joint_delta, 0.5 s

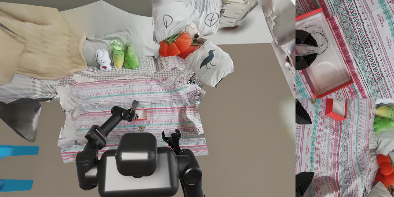R joints 47 -10 2 -117 -5 9 3, 277 -230 165, 83 12 -54, 14 -99 -1, 94. L joints -36 14 -56 -66 65 59 31, 435 56 63, 23 -10 -97, -41 -91 0, 12. Camera 17 -37 1486, 38 -2 -92, -5 -100 0

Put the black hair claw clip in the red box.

L505515521453536533544501
